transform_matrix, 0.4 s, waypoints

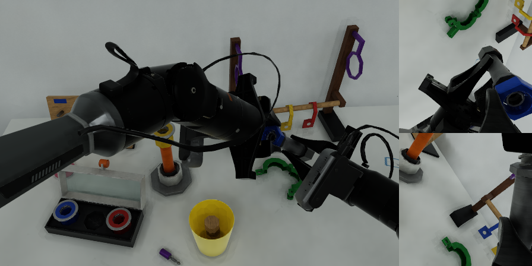R 388 -115 151, 81 56 -16, 49 -52 70, 22. L 363 -64 207, 36 -62 -70, 86 -8 51, 34. Camera 10 33 579, 70 2 -71, -1 -100 -4
right matrix: -0.312 0.495 0.811 0.388 0.645 -0.516 0.563 -0.115 0.697 0.699 -0.158 0.151; gripper: 0.022
left matrix: 0.368 0.857 0.361 0.363 0.783 -0.077 -0.617 -0.064 -0.501 0.510 -0.700 0.207; gripper: 0.034

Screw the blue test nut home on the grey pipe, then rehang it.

right matrix: -0.314 0.494 0.811 0.387 0.645 -0.516 0.564 -0.114 0.697 0.700 -0.156 0.153; gripper: 0.000
left matrix: 0.895 0.239 0.376 0.363 0.433 -0.671 -0.602 -0.064 0.109 0.702 -0.704 0.203; gripper: 0.000
